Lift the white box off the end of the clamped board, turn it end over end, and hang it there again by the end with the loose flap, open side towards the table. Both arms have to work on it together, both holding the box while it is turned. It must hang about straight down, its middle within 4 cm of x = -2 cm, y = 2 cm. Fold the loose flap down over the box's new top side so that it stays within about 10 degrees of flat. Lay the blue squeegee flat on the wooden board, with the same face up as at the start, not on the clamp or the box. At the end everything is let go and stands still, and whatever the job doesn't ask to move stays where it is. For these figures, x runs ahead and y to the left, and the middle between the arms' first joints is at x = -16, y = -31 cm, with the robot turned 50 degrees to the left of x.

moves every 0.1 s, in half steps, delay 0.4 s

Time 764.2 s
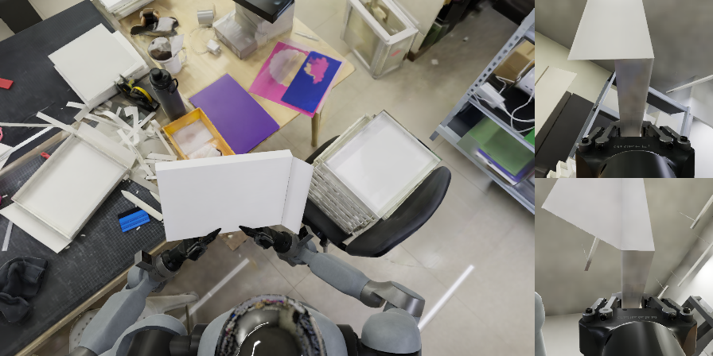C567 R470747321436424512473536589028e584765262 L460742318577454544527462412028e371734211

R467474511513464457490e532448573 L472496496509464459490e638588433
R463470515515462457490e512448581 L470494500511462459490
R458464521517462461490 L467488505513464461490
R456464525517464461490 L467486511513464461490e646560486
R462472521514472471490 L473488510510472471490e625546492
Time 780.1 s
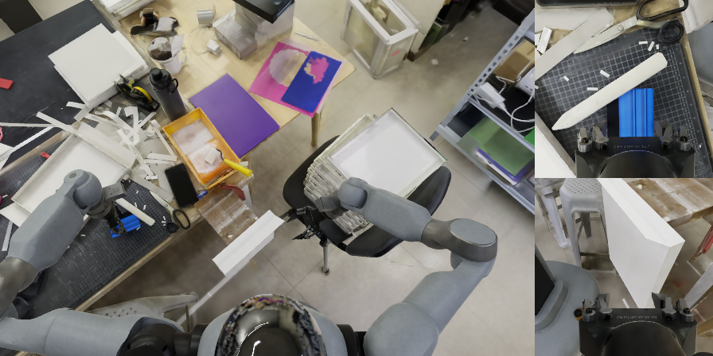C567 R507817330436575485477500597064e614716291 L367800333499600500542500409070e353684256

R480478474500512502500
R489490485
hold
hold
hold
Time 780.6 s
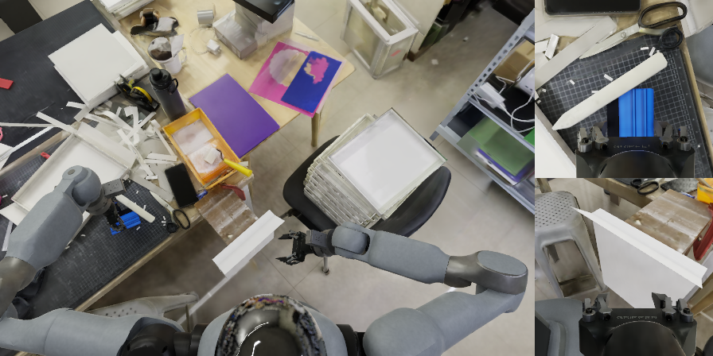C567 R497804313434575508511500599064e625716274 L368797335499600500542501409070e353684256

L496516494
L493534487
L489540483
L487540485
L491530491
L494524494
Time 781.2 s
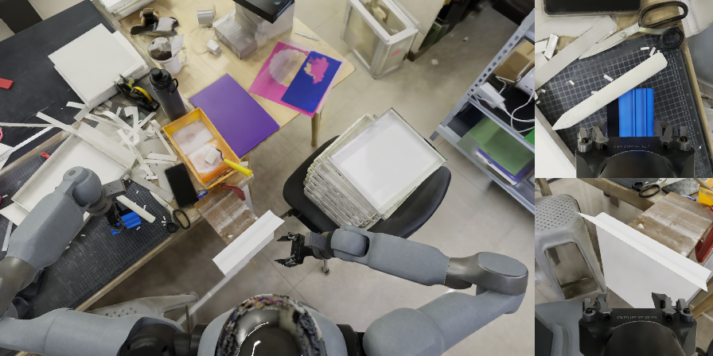C567 R496804312433574508512500599064e625717274 L368799334499600501542501409070e354684256

L496520498
L496520498
L496512498
L496506498
L496502500
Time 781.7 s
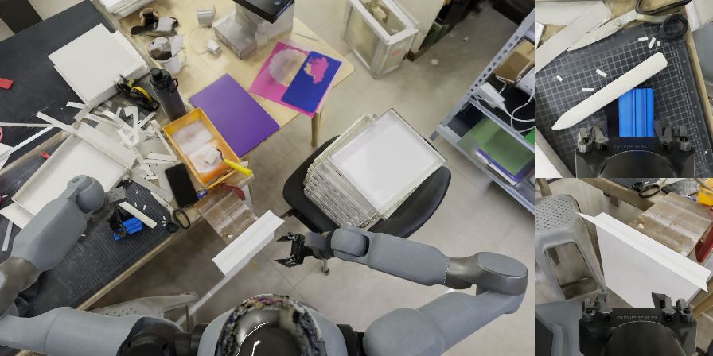C567 R496804312433574508512500599064e625717274 L367807332500600501542501409070e354685257

L496502500
L496502498
L496502498
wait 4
L500500500500500500514
L500500500500500500512
L500480500500502500509
L500462502
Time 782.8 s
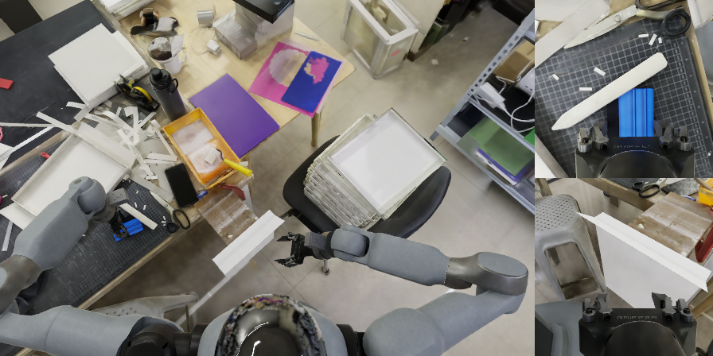C567 R496804312433574508512500599064e625717274 L367809332499600500542500409070e354684258

L503468514502518502500
L502482524502534504500
L502492530500546504500
L495498536500554506500
L491498537501556508500
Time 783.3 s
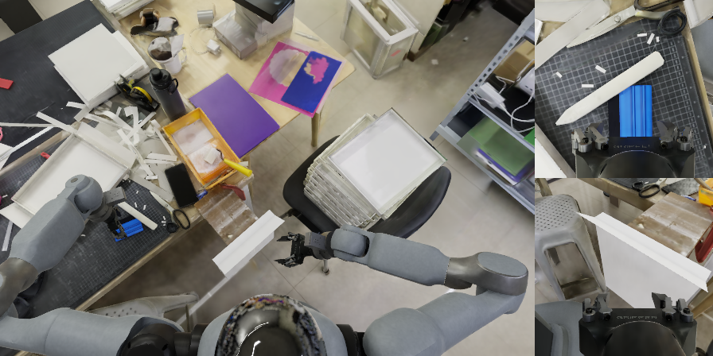C567 R496804312433574508512500599064e625717274 L365805332498600500539501408081e354684257

L493498536501556510500
L493500536501556508500
L495498538499556508500
L491498535499550508500
L495500534502546506500
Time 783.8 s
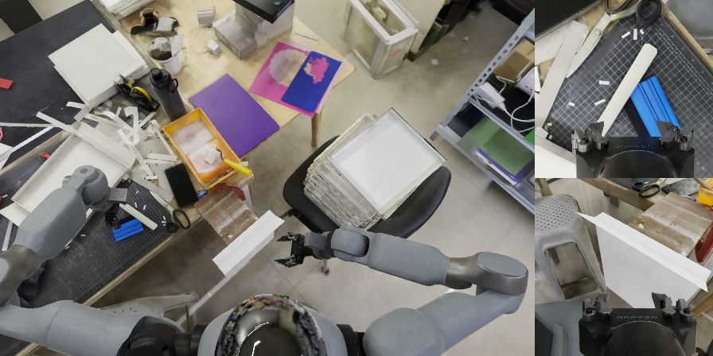C567 R496804312433574508512500599064e625717274 L364804341493600503493503400081e355682263

L497510518502528504500
L499520508500512502500
L500524502
L498524500
L498514498
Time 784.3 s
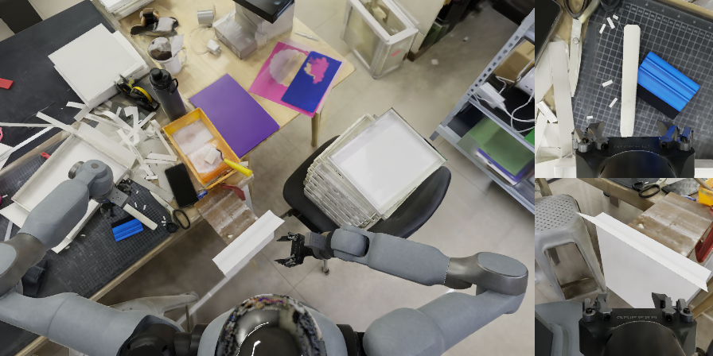C567 R496804312433574508512500599064e625717274 L362804350490599509449502414081e357679269

L500504498
hold
hold
L500500500500500500460
L500500500500500500460
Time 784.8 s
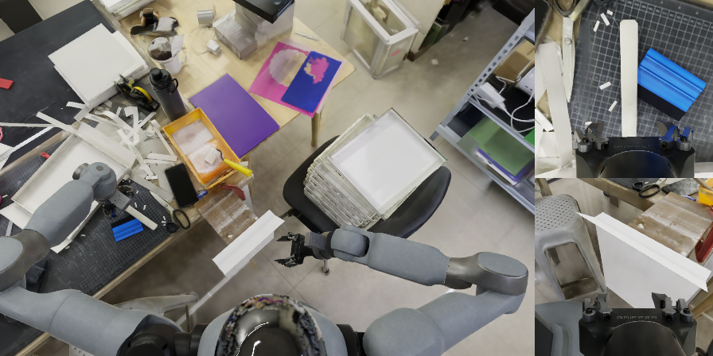C567 R496804312433574508512500599064e625717274 L362808351489599509445501416081e358680272

L502500500500500500460
L500500500500500500460
L500500500500500500472
L500500500500500500485
L500500500500500500489
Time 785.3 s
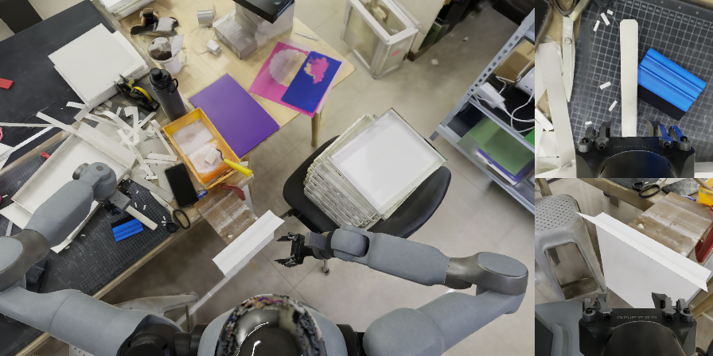C567 R496804312433574508512500599064e625717274 L362808351489599509445502416045e358680272

L500500500500500500489
L505492508500500500489
L509484515
L514486527
L517494535
L517500533
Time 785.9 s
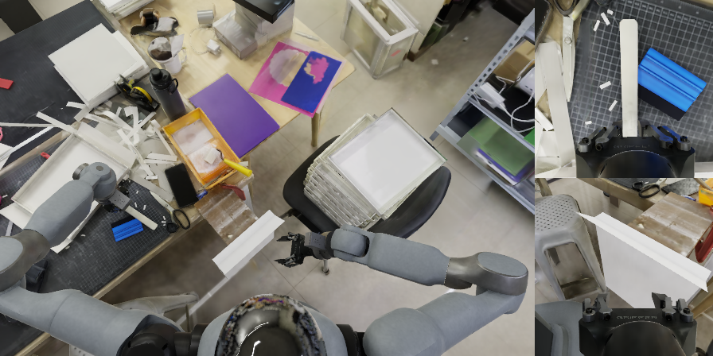C567 R496804312433574508512500599064e625717274 L362808351489599509445501416023e359679273

L512502529
L507508519
L501512510
L500510502
hold
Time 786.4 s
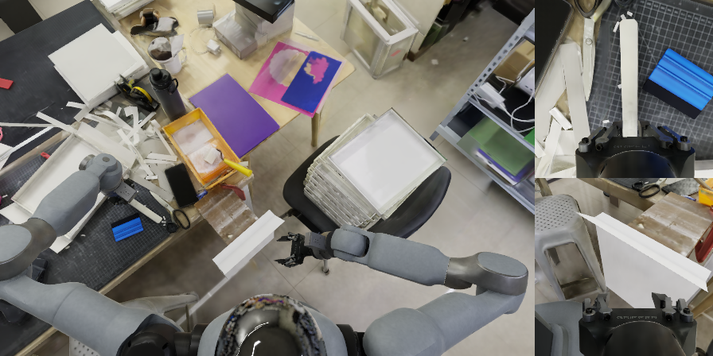C567 R496804312433574508512500599064e625717274 L366807357489599508445501416023e361678278

hold
hold
L500500502500500500540
L500500502500500500540
L500480500500498500540
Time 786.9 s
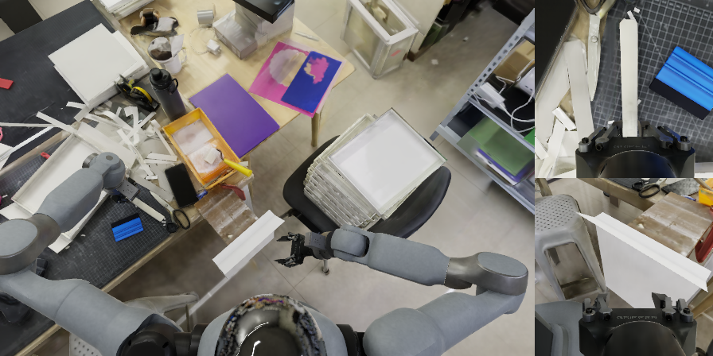C567 R496804312433574508512500599064e625717274 L367809359489599509445501416023e363679281

L500460496500496500536
L501470482500478496524
L503488464501462492512
L498498448499450492500
L500498444499442492500
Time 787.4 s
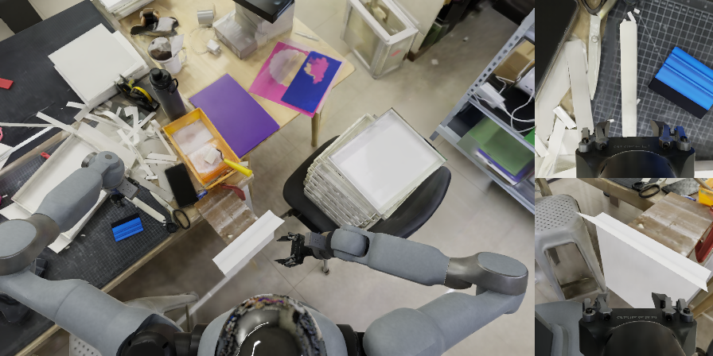C567 R496804312433574508512500599064e625717274 L366806358489599508446501416068e362678280

L502498444499442492500
L502498444499442490500
L502498444501442490500
L502498444501442492500
L506504452499452492500
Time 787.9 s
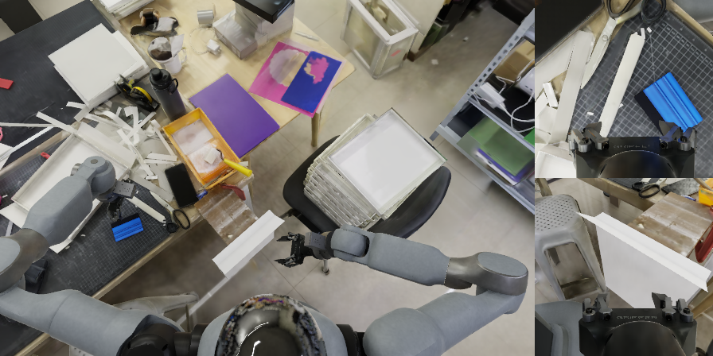C567 R496804312433574508512500599064e625717274 L366804347492600504487503401087e358679270

L505508466501464492500
L501514484500482496500
L502522494
L500524500
L496526496
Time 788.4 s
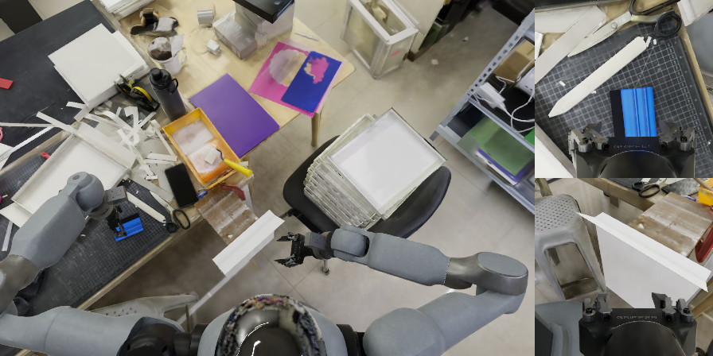C567 R496804312433574508512500599064e625717274 L366805333499600501537501407087e354683258

L496516496
L498506498
hold
hold
hold
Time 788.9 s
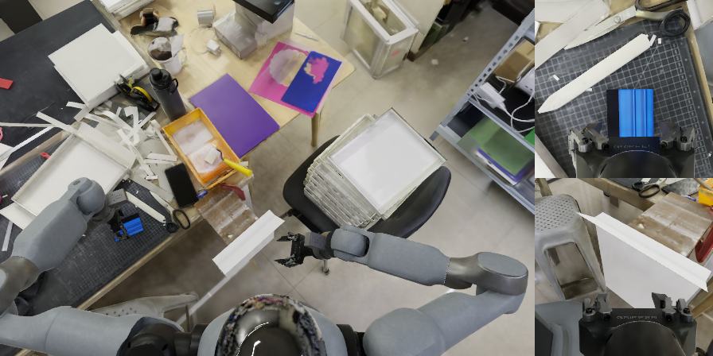C567 R496804312433574508512500599064e625717274 L367810332500600501542501409087e354684258

hold
L500500498500498500460
L500500500500498500460
L500500500500500500460
L502498498500500500460
L500496498500500500460
L502498498500500500460
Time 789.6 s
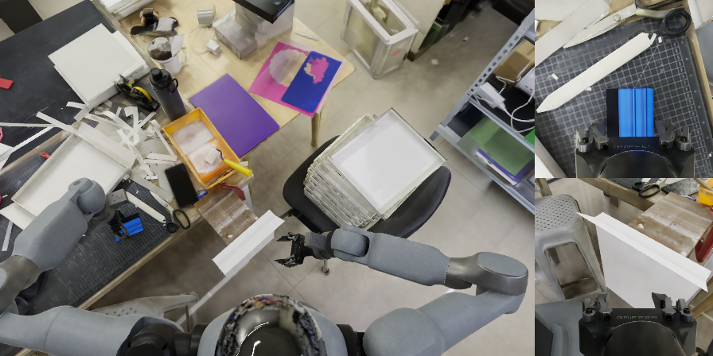C567 R496804312433574508512500599064e625717274 L367810332500600501542501409073e354684258

L502486500
L502472500
L509456507
L517444513
L519450518
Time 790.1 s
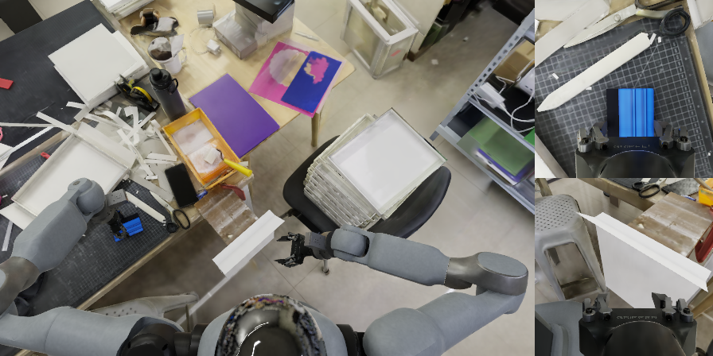C567 R496804312433574508512500599064e625717274 L366809331500600501542501409070e354684257

L515462515
L509480507
L506492506
L502498502
hold
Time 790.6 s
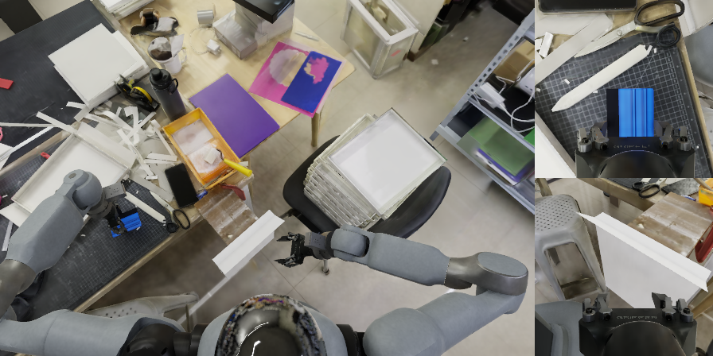C567 R496804312433574508512500599064e625717274 L369799333500600501542501409070e353684255

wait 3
R500500500500500500460 L510498501500508500490
R500500500500500500460 L518498501500516500490
R482490501500500500460 L534496503500530500490
R462480503500500500466 L544496504500540500490
R439466507502498500478 L556498502500548500490
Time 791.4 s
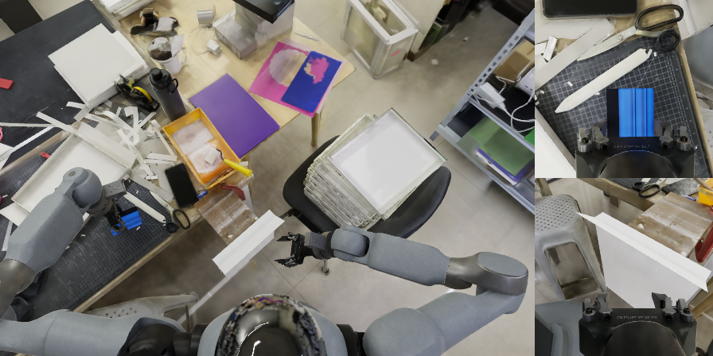C567 R496804312433574508512500599058e624717274 L370797334500600501541501409070e353684255

R433460515502498500493 L560498503500552500490
R438452527e463498561 L562498501498552500490
R448448542e467484562 L560498503498552500490
R456466555 L562498503498554500490
R451480558 L564500503500554500490
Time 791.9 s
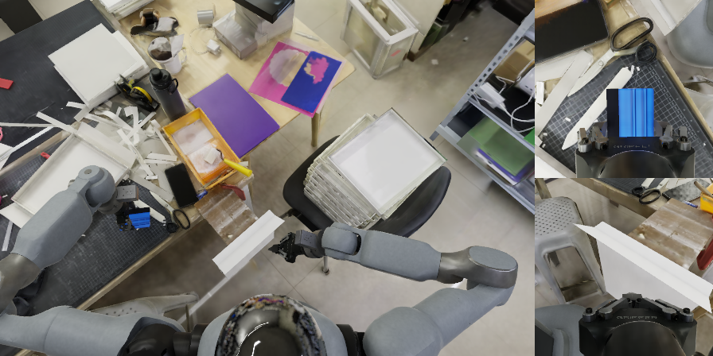C567 R488800313434575508512501599000e621719280 L379796336500600502509502400070e354682259

R458510553 L574500504500554500490
R462532545e458494549 L580500504498552500490
R482548525e471488536 L596500510498548500490
R501552508 L605500514500542500490
R506542500 L619500518500532500490
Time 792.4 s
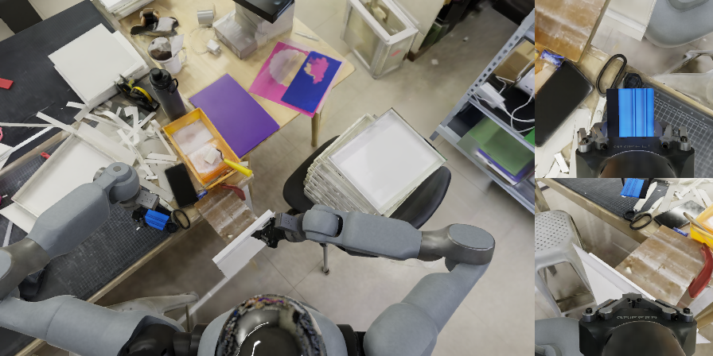C567 R475792323434575508512500599000e611720293 L395795338501600502460502408070e358677268

R502530498 L623504518500522500490
R500516500e493482515 L621506520500512500490
R502512498e495474518 L617508517500506500490
R510498499 L597510518e557514565
R512482499 L579510514e548518550
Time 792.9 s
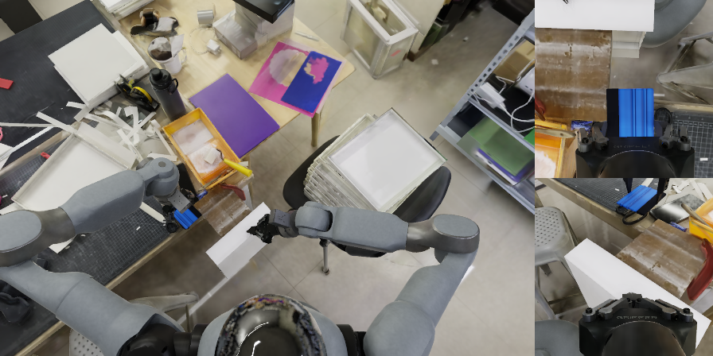C567 R471801328433574508512500599000e606720299 L422795342501600501430501428070e368671288

R528462500 L548516508
R542446503e537442487 L525520508
R573440512e559428467 L508524505
R600442510 L504520502
R605448512 L500520502
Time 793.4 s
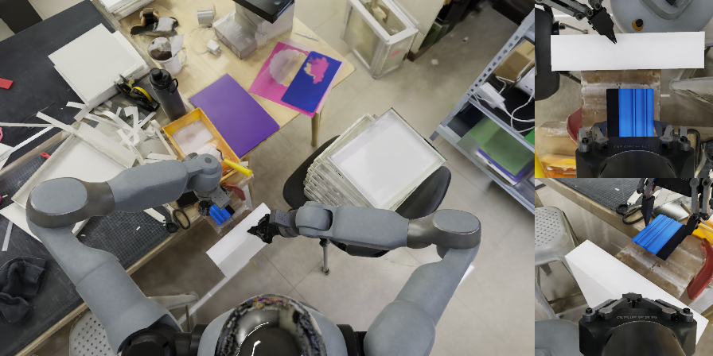C567 R473799327434575508512500599000e607715300 L448797346501600501427501432070e383672305

R595450512 L498520502
R572462508 L496512502
R552474508 L496506502
R524488502 L496502502
R510498503
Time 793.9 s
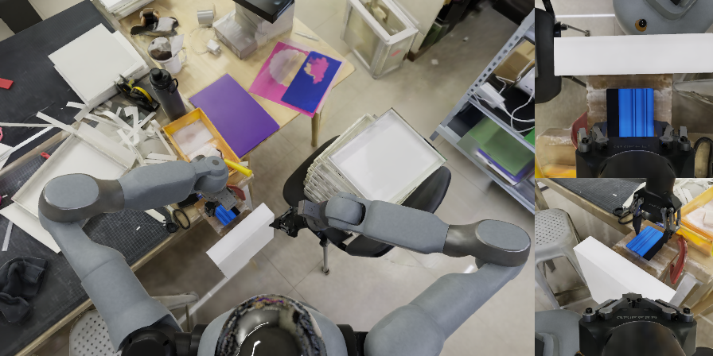C567 R493785329434574507511501599000e621701289 L451802346501600501427501432070e387675309

hold
hold
hold
hold
hold
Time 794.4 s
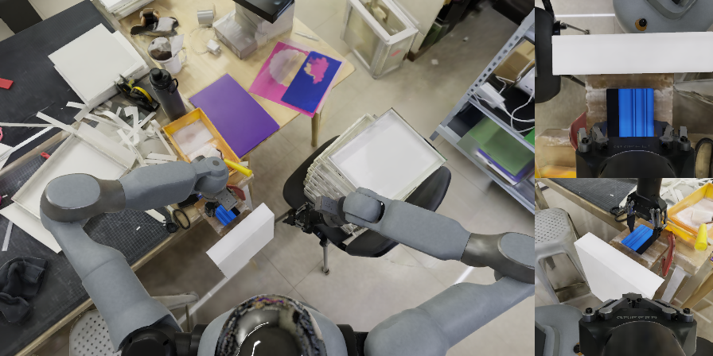C567 R502780330434574508512500599000e626696281 L450803346501600501427501432070e387676309

hold
R502498498500500500540 L500500500500500500518
R504496498500500500540 L500500500500500500518
R506494498500500500540 L500500500500500500515
R508494499500500500536 L500500500500500500505
R510492499500500500524 L500484500
R510492499500500500512 L500466500
R512490499e505480492 L494444494500496500500
R514488499e507478491 L489432487500492498500
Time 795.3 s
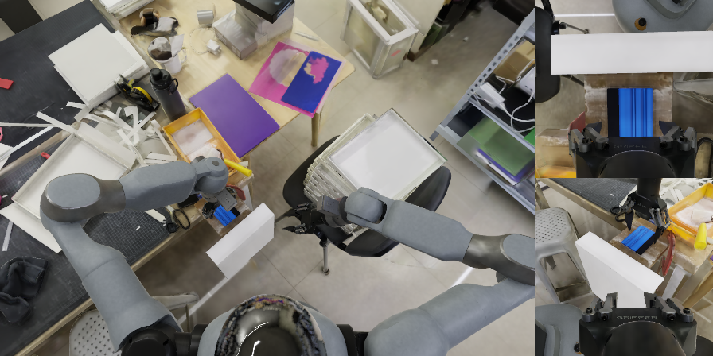C567 R503779330434575508512500599046e627695280 L450803346501600501427501432087e386675308

R514490499 L466428471500480498500
R512490499 L445432457500470500500
R510492499 L442436451500468500500
R508492499 L442440449500468500500
R506494498 L457456460500476500500
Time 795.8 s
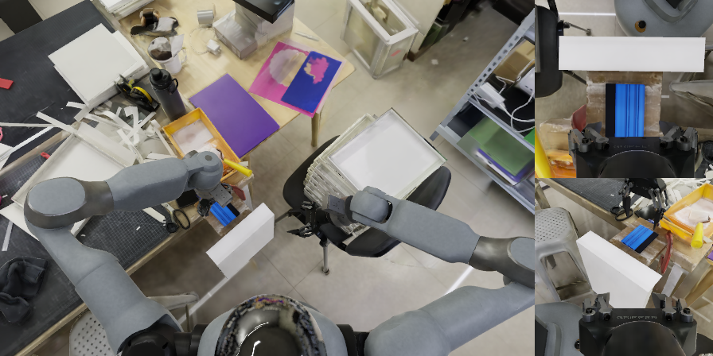C567 R506777330434575508512500599064e628692277 L446792345501600501431501427087e381670303

R506494498 L472470472498484498500
R502498500 L487486483498494500500
R500498500 L496496494
L502500494
hold
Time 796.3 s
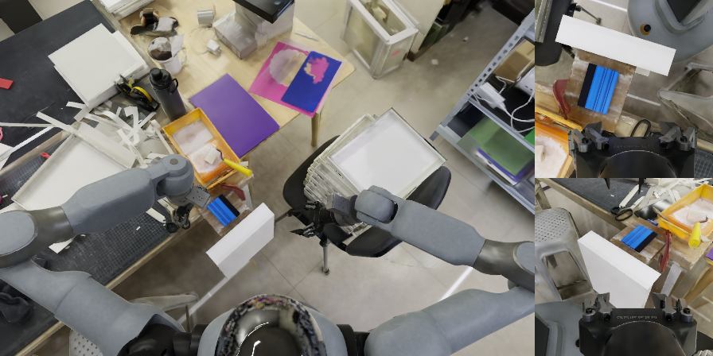C567 R509775330434575508512500599064e629691275 L432777335501600502453502412087e367667285

hold
hold
hold
hold
hold
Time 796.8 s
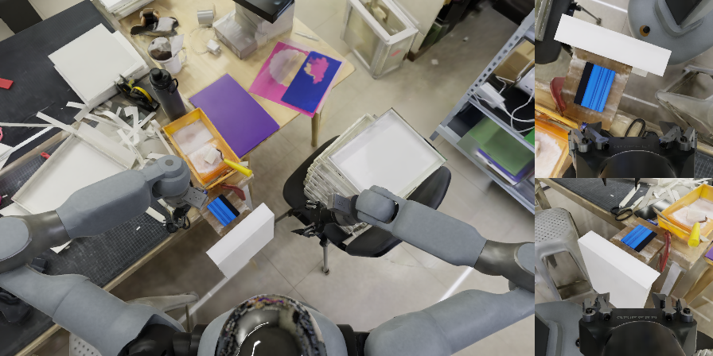C567 R509775330434575508512500599064e630691274 L431776334501600501455501411087e366667283

hold
hold
hold
hold
hold
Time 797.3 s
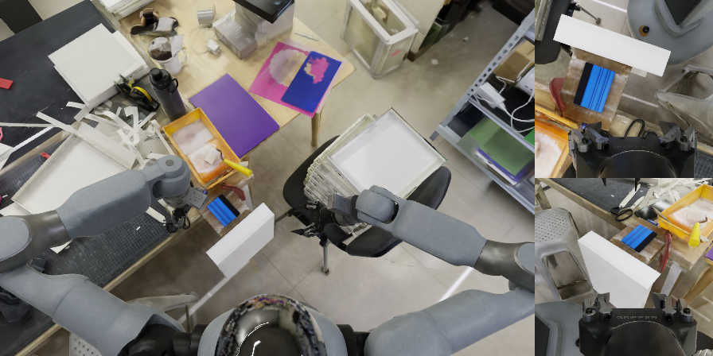C567 R509775330434575508512500599064e630691274 L431776333501600501455501411087e366667283

hold
hold
hold
hold
hold
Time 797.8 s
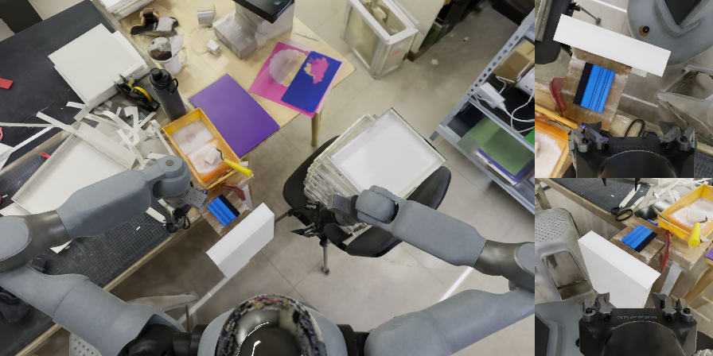C567 R509775330434575508512500599064e630691274 L431776333501600501455501411087e366667283

done
